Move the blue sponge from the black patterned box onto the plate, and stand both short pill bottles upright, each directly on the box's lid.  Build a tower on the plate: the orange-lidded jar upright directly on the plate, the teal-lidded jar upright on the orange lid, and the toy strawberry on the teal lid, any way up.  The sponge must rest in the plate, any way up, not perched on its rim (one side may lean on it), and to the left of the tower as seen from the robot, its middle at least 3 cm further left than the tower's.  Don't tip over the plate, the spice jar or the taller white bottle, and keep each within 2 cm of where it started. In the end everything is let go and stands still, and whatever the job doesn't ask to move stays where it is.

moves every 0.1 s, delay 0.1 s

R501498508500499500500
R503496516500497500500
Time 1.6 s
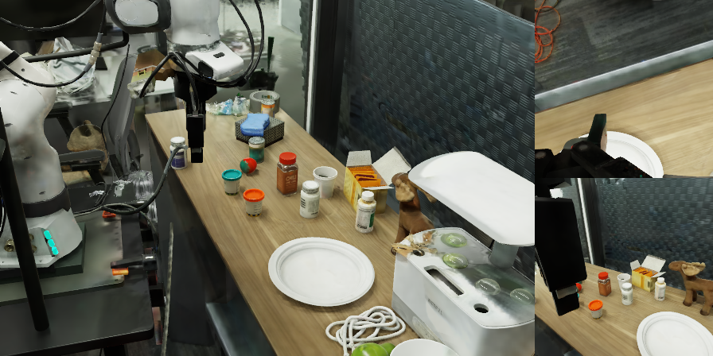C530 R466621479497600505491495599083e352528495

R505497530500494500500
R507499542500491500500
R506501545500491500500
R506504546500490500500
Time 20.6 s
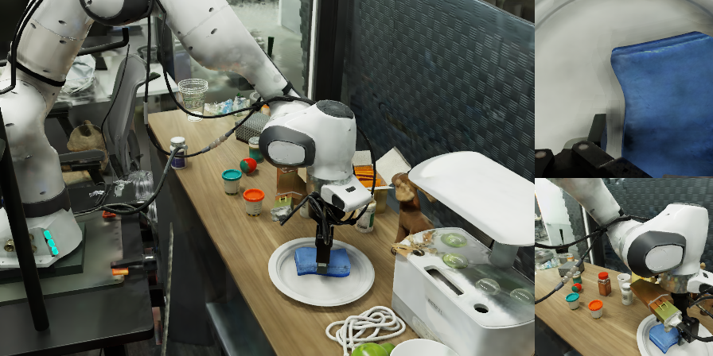C530 R528685480499600500513501599083e434550502

R497486503
R490474513
R482463522
R474462532
R469465537
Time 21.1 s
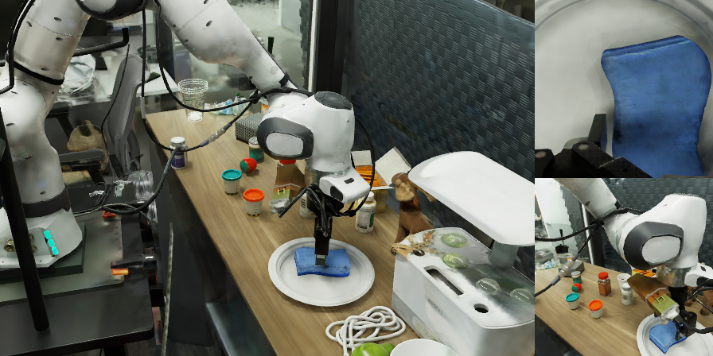C530 R527678484500600501512499599083e430546503

R466470536
R465476535
R464480534498502500500
R465483533498502500500
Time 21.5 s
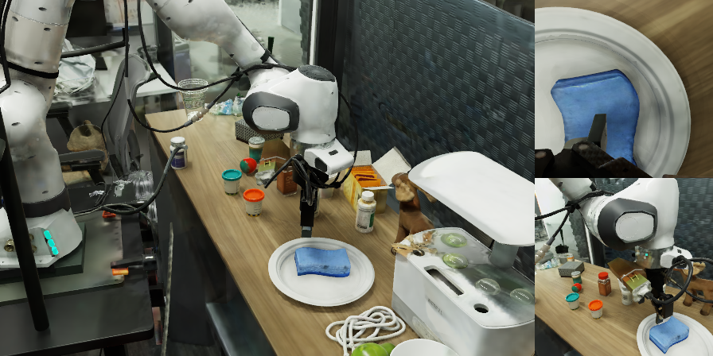C530 R519671497499600502511498599083e421539506

R466485534498503500492
R467487535497503499492
R468488535497502499494
R469490536497502498500
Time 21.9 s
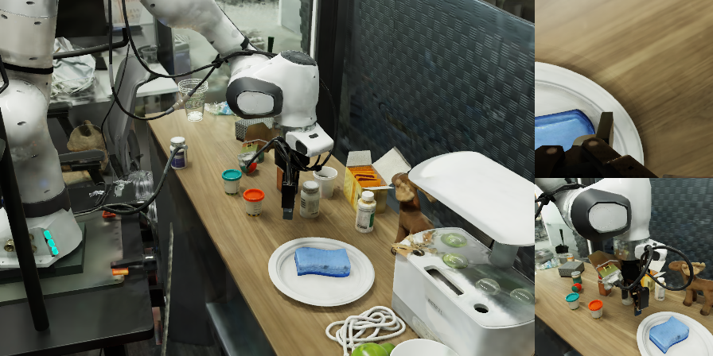C530 R509668508498600502511498599075e413534507

R470492536498502497500
R472494535498503497500
R473497535498503497500
R476499532498502497500
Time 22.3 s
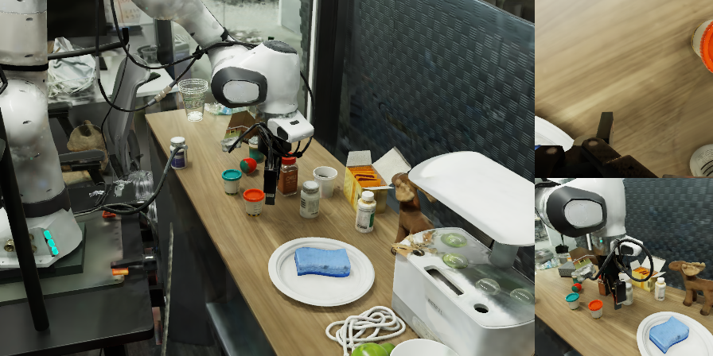C530 R500667520497600502511499599075e407531508

R480500528498502496500
R486500519498502496500
R490502514498503496500
R493503511498503496500
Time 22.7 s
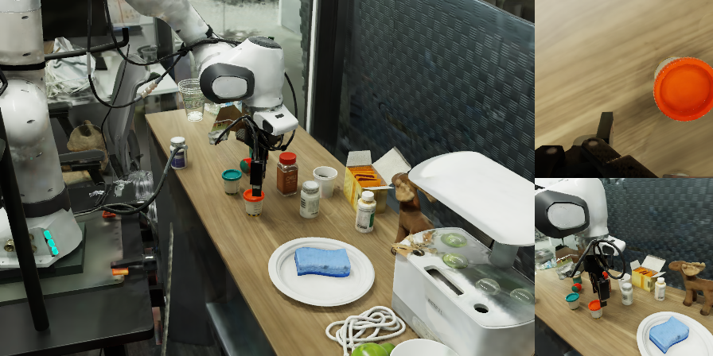C530 R493668527497600501510499599075e404530509

R495504510498503497500
R496504509498502497500
R498503509499502497500
R500502506499502496500
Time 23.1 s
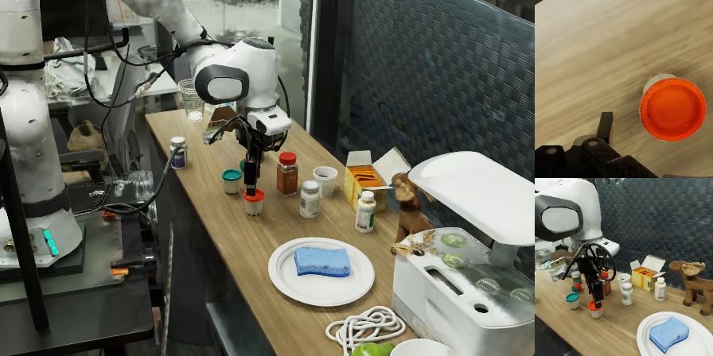C530 R490670530497600501510499599075e403530510

R502503505499503496500
R502505504499503497500
R502507504499503497500
R503506504499503497500
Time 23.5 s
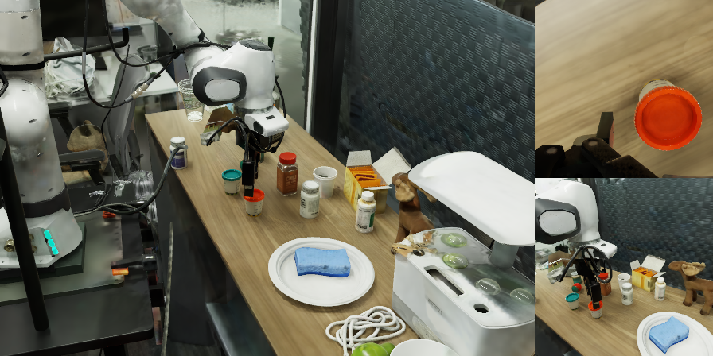C530 R489671531497600501510499599075e403530510

R505505504499503497500
R506504503499502497500
R506503503499502497500
R506503503499502497500
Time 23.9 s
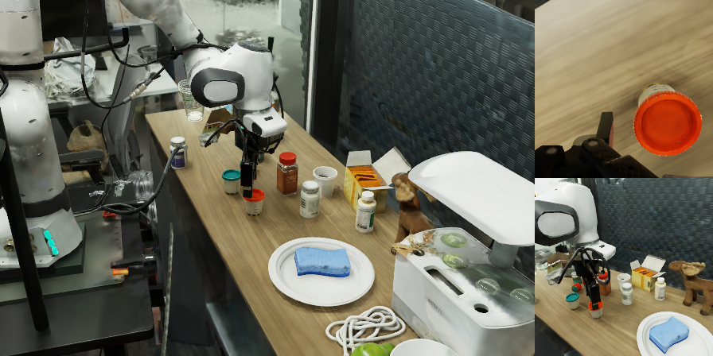C530 R489671531497600501511499599075e403530510

R506503503498502497500
R505503502498502498500
R504502500
R503502498
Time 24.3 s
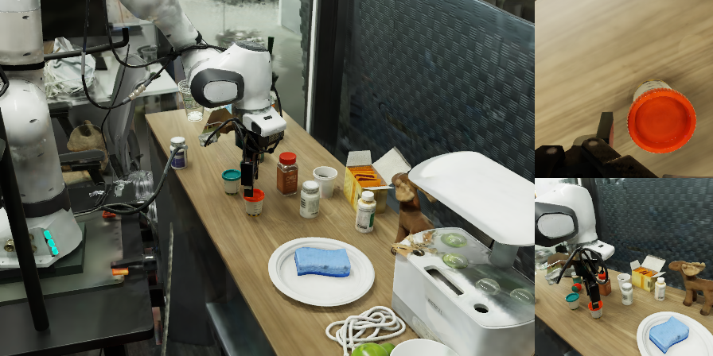C530 R490672533500600500512500599075e404530511

R503500497
R502499498
R502499499
R502499501
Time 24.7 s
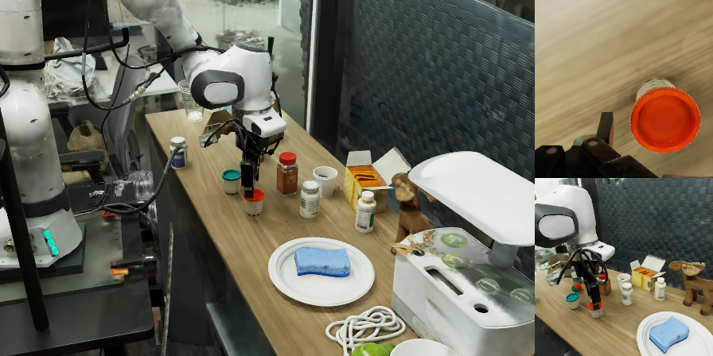C530 R490672532500600500513500599075e404530511

R501499501
hold
hold
hold
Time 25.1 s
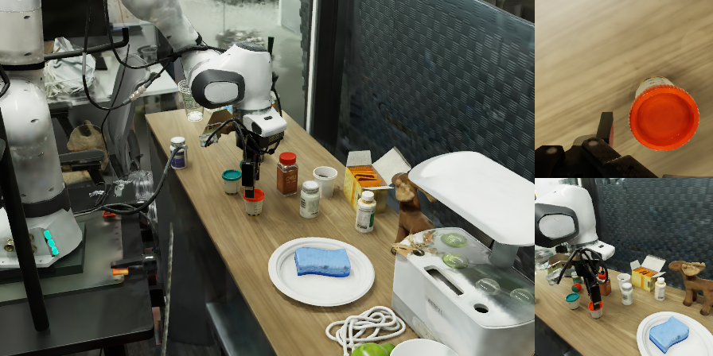C530 R491672532500600500512500599075e404530511

hold
R500505499
R500510498
R501514498
R502516498
R502512499
R502508500
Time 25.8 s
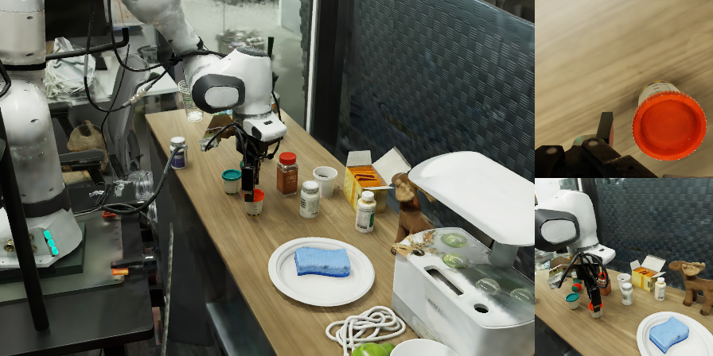C530 R490676531499600499512501599075e406531512

R502503500
R502501501
R502500501
hold
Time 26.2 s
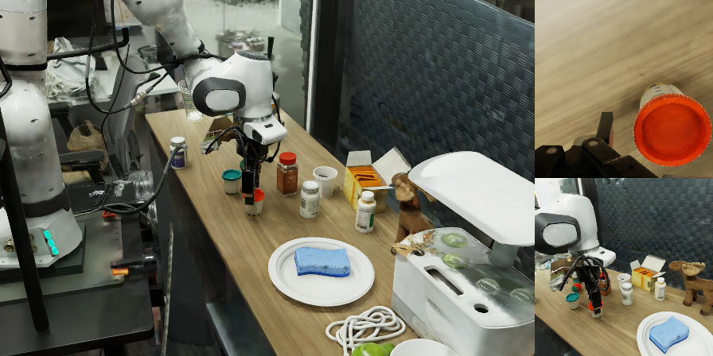C530 R490677531499600499512501599075e407532513

R501500500502500500460
R500501500502500500460
R500501500501500500460
R500500499501499500469
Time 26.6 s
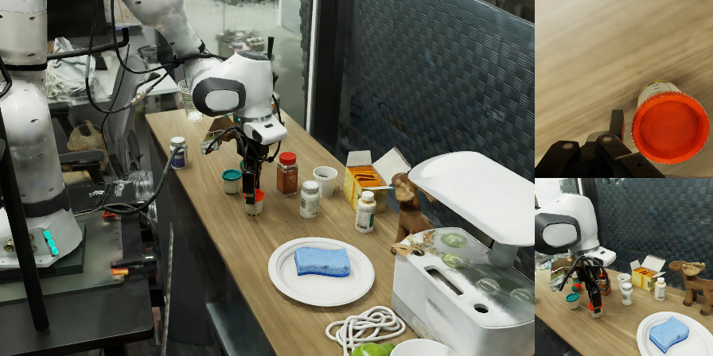C530 R491677532500600500513500599053e407532513

R500500499500499500478
R499500499500499500480
R500492497500500500480
R501484496500500500480
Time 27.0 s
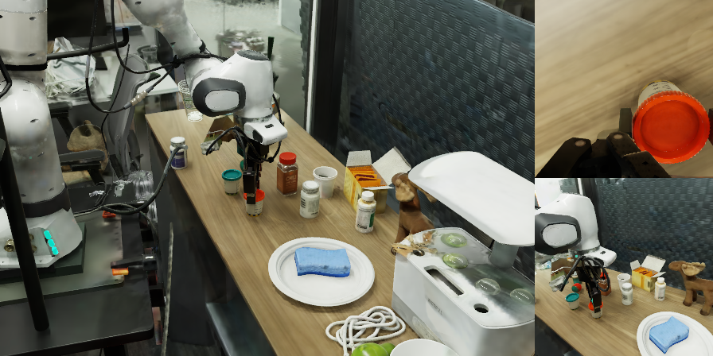C530 R491676531500600500513500599051e407531512

R507477484
R511470474
R511469469
R512470463
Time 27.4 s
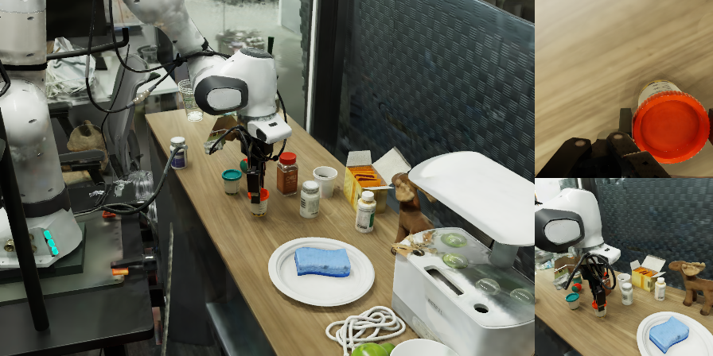C530 R495672526501600500513499599051e407531510

R512474461
R513476459
R509481470
R510483470
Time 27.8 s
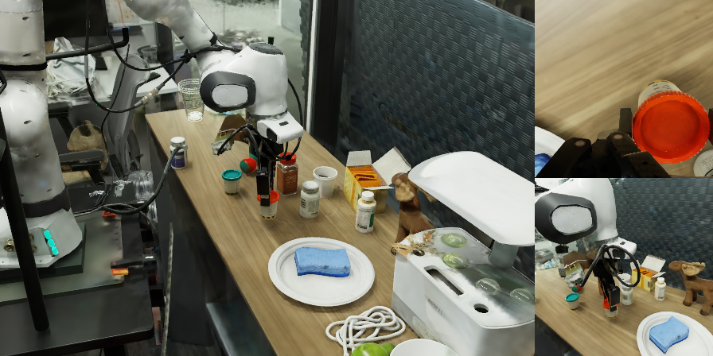C530 R501667514502600500513500599051e406530507

R511485469
R515486463
R512489470
R514492469
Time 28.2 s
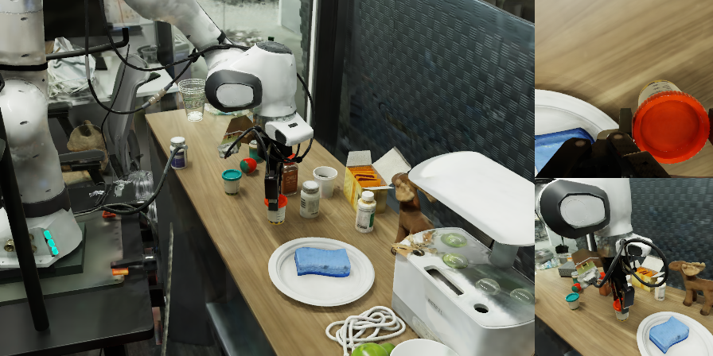C530 R505664503502600500513500599051e407531505

R515494468
R518494463
R515495471
R516496469
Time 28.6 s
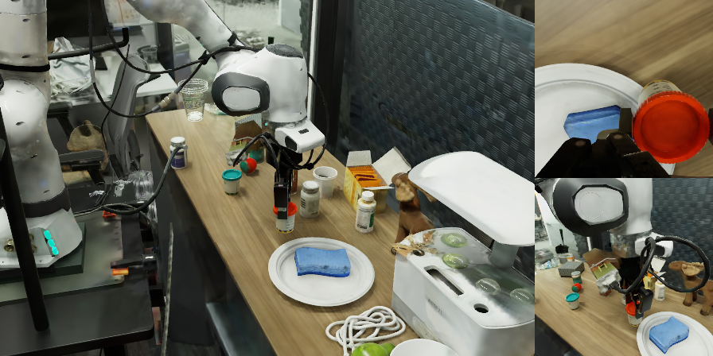C530 R510663493502600500513500599051e410532503

R517498468
R520498463
R516498470
R517500469
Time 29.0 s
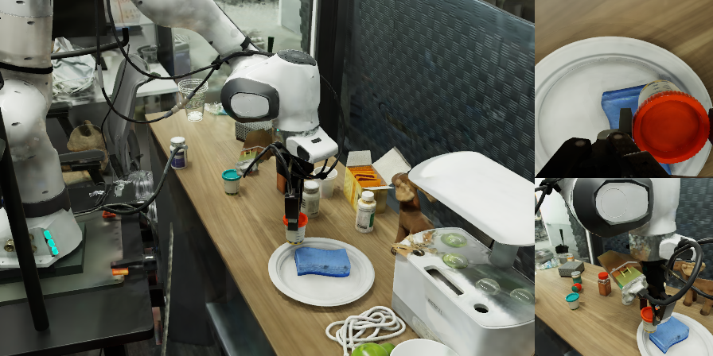C530 R515663482502600500513500599051e414534502

R518502468
R521504464
R517503471
R517508472
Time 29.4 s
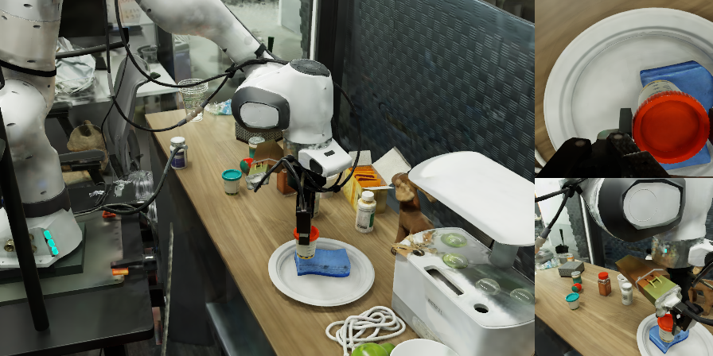C530 R520664472502600500513500599051e420538500

R516511475
R515512477
R513510481
R510510488
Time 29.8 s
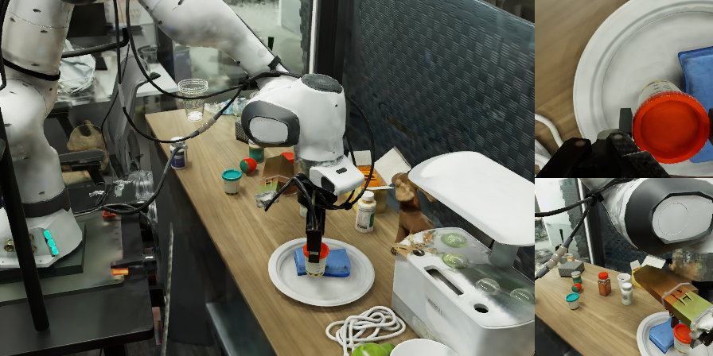C530 R523669464502600499513500599051e425542498

R507510494
R505510498
R505508500
R505507500
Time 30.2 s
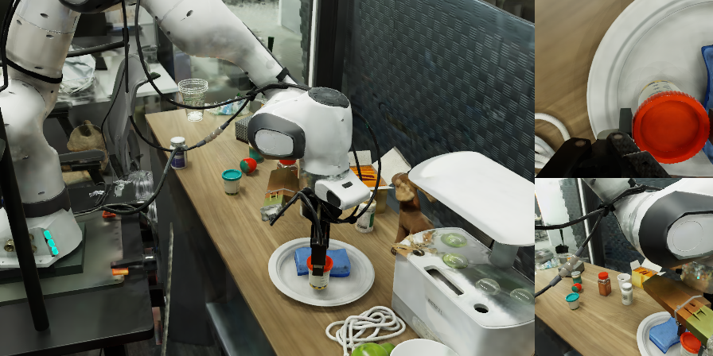C530 R524673461501600499513501599051e429545497

R505503501
R505503501
R504503502
R504505503
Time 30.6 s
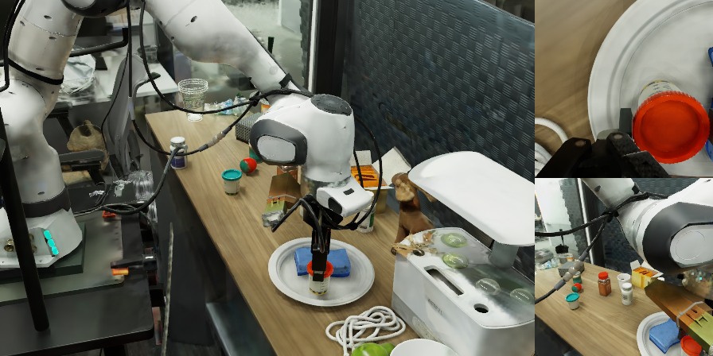C530 R525675461500600500513500599051e430546497

R504503503
R505501502
R505500502
R505500502
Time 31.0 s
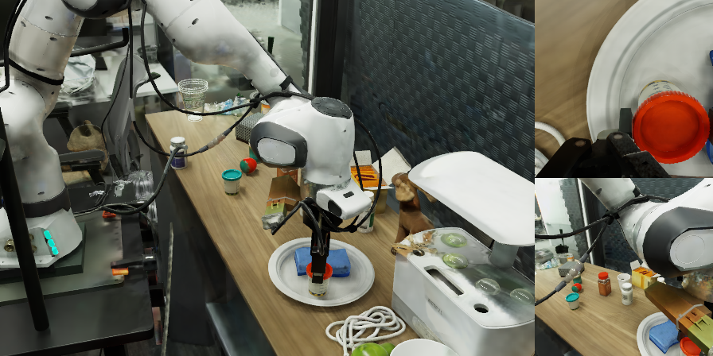C530 R524676461499600500513500599051e431547497

R505500502
R505500502
R505500502
R503500502
R502500501
hold
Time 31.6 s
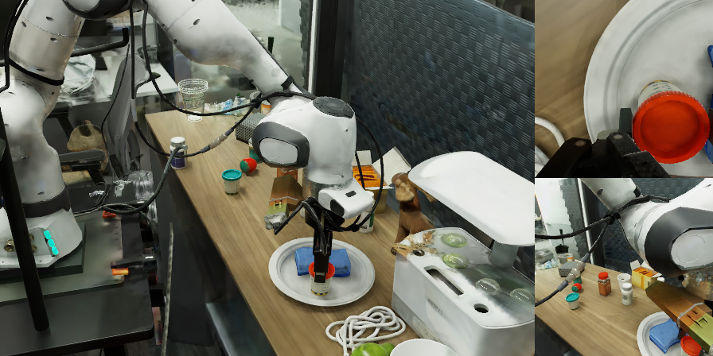C530 R526676461500600500512500599051e431547496

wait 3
R499502500
R499503500
R499504500500500500521
R499504500500500500521
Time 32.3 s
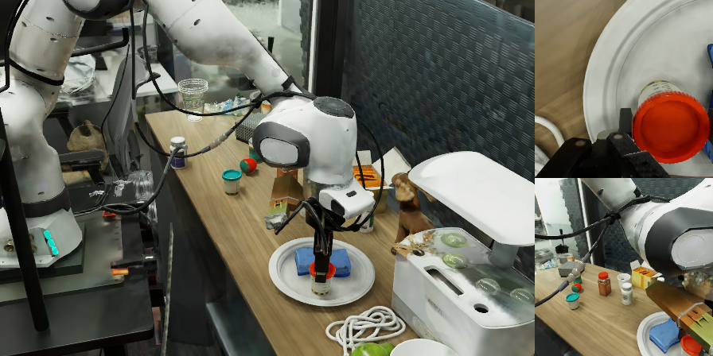C530 R526676461500600500512500599051e432547496

R499503500500500500521
R499502500500500500514
R500499500500500500505
R500498500
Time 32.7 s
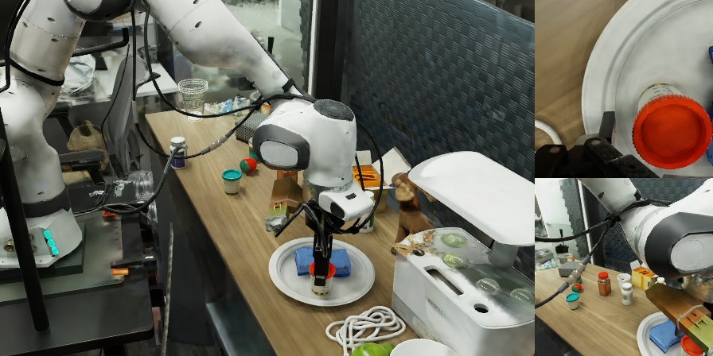C530 R526677462500600500512500599073e432547496

R500489500
R499481501
R492475513
R483471525
